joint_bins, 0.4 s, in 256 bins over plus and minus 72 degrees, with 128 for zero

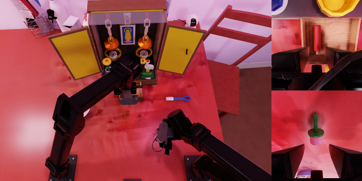R joints 35 62 29 -33 -20 -38, 146 -127 53, 9 50 -86, -98 20 1, 49. L joints -40 126 106 -63 -7 137, 365 33 62, 17 2 -99, 7 -100 -1, 32. Camera -5 -4 861, 43 -2 -90, 0 -100 2

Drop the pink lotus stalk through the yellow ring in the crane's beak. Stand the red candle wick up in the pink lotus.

132 138 122 145 129 131 144 129 131 122 137 128 129 93
